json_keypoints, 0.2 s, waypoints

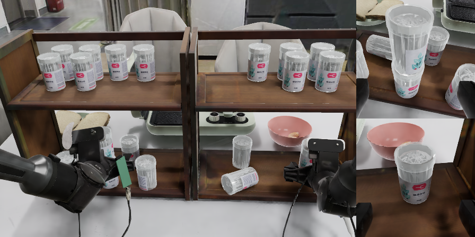R 420 -301 75, 91 -12 -39, -13 -99 1, 83. L 340 202 142, 88 13 -45, 17 -99 3, 83. Camera -249 -31 604, 86 8 -50, 7 -100 -3
{"right": {"points": [310.6, -286.3, 121.7, 426.8, -249.8, 74.4, 413.4, -352.0, 75.2]}, "left": {"points": [234.3, 186.1, 196.0, 348.7, 151.5, 143.6, 331.6, 252.7, 140.0]}}

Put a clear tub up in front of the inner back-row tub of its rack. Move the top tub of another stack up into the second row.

{"right": {"points": [313.7, -286.3, 126.3, 432.8, -251.4, 85.3, 417.5, -354.3, 85.1]}, "left": {"points": [236.5, 187.3, 195.3, 353.4, 157.8, 144.6, 332.7, 259.6, 144.1]}}
